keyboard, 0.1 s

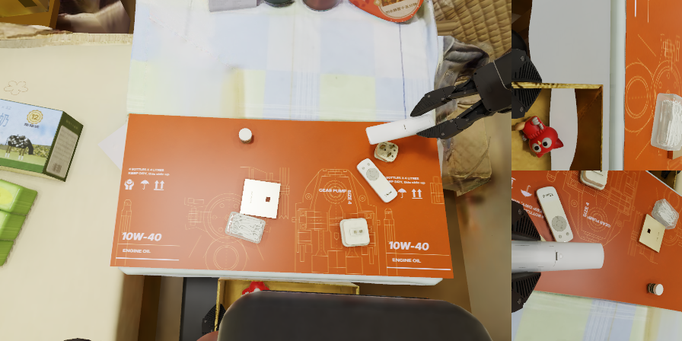R 340 639 255, -55 83 -11, -21 -1 98, 36. L -88 839 -139, 5 70 71, 100 -2 -5, 4. Camera 776, 0 97 24, 100 0 0

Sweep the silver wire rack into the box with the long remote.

R> a1 f8 w9 x36 L> x4
